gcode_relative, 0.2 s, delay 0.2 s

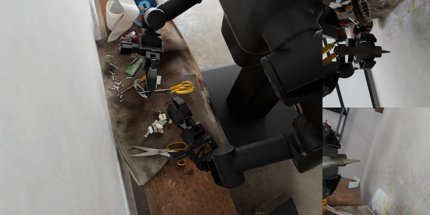R 280 -13 174, 24 97 7, 27 0 -96, 16. L 211 47 155, 30 -95 8, -26 0 97, 38. Camera 357 449 1043, -10 -41 -91, -97 25 0

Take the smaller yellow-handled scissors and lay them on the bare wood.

T1 G91 G1 X0.3 Y0.0 Z0.3 A0.0 B0.0 C0.0 S0.0
T2 G91 G1 X5.9 Y-20.2 Z0.5 A0.0 B0.0 C0.0 S32.9
